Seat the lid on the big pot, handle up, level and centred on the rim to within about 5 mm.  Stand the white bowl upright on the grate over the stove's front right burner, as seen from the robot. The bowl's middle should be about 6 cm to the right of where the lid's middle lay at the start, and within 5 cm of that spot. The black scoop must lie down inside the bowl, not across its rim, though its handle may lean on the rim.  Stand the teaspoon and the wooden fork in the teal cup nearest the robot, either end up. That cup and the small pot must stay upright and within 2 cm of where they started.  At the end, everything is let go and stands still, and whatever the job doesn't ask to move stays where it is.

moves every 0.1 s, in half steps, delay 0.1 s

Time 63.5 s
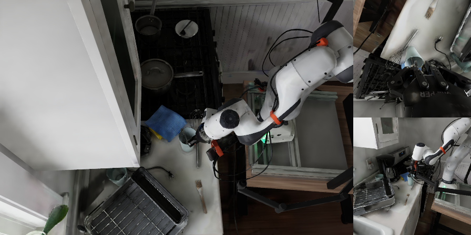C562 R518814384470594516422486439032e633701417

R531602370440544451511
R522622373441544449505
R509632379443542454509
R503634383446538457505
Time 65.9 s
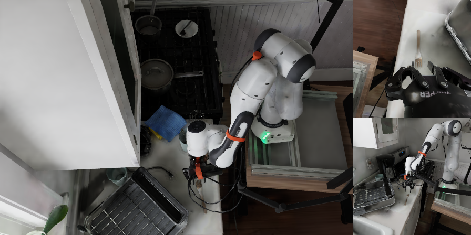C562 R524845349506594467402499480049e588703414

R500502504
R503516497
R505530487
R506544479
R509556471
R506554472
R505546476
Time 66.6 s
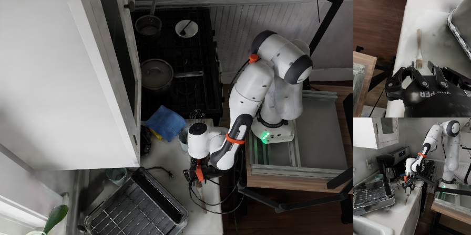C562 R525849348505594467402499480049e586704414

R500534478
R497526480
R495522481
R497520481
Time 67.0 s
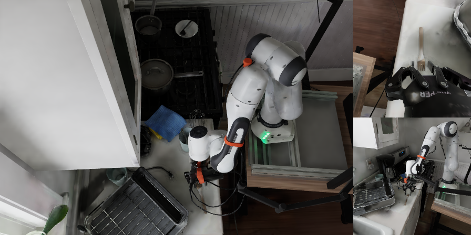C562 R526853347506594467402499481049e582705413

R496520483
R496520483
R496518483
R496516483
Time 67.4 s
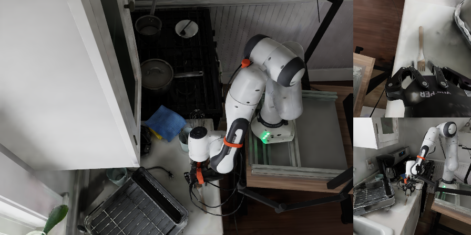C562 R525854347506594467402499481049e581706412

R498514484499498497460
R498514484499498497460
R497512486498498499460
R497510492498498499463
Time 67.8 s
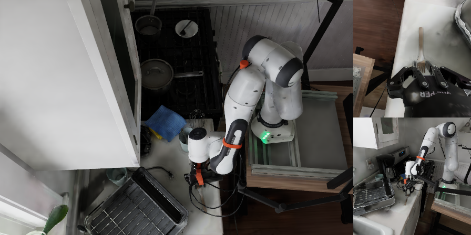C562 R525855346506594467402500481033e580706412

R499512497501500498472
R502512501501500498476
R504512501501500498476
R503512503501500498477
